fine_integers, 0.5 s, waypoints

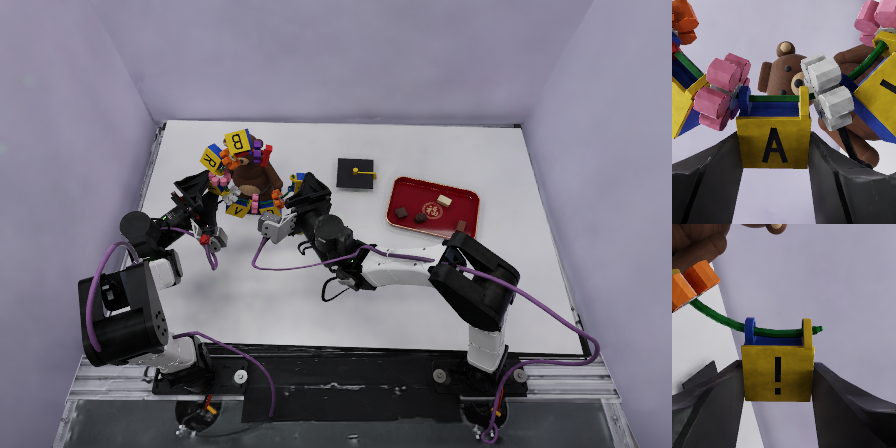R 366 77 218, 86 51 -1, 14 -22 97, 43. L 370 281 222, 68 -73 7, -11 -20 -97, 43. Camera -172 12 949, 52 0 -86, -1 -100 0
36570,7674,21803,11621,15229,17616,4270,37035,28104,22216,-8884,16971,-19862,4275

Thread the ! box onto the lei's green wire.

36003,8420,20519,12319,14419,18766,3956,36923,27897,22228,-8792,17077,-19908,0
